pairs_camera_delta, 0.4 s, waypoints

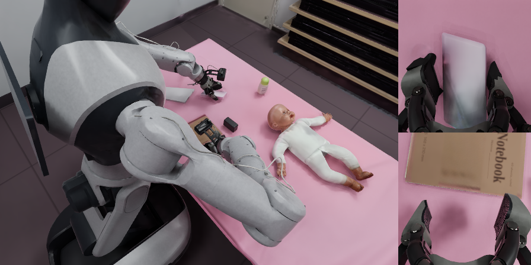R 37 43 1002, -43 -9 90, 76 -58 31, 89. L 99 -212 1233, 66 49 57, -19 84 -50, 62. Camera 900, 0 -59 -81

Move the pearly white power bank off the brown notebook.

R: grip=+1 | L: position x=-2 y=+6 z=+6 rotation rx=-0.3 ry=-0.5 rz=+0.3 grip=+26
